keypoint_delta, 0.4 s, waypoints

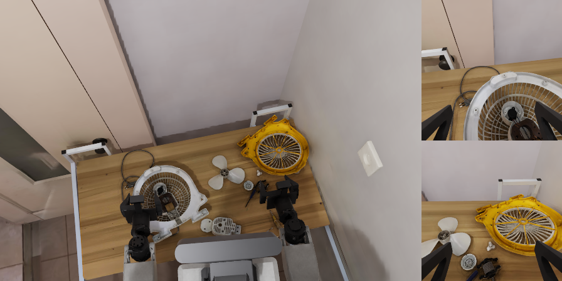R 208 1237 412, -20 34 92, 98 1 21, 89. L -259 1244 364, -10 37 93, 99 2 10, 90. Camera 1429, -1 91 42, 100 1 0

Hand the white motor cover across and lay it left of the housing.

R471527499440521420403508502 L500500500496500500504500500
